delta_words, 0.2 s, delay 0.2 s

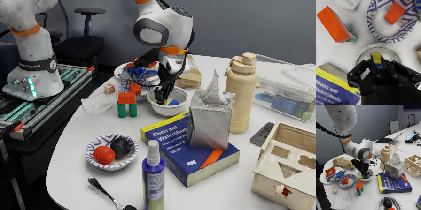R 15 549 925, -17 98 9, 46 0 89, 30. Camera 577, 0 52 86, 100 0 0

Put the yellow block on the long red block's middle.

R up 39 near 3 tipaway 0 close 30
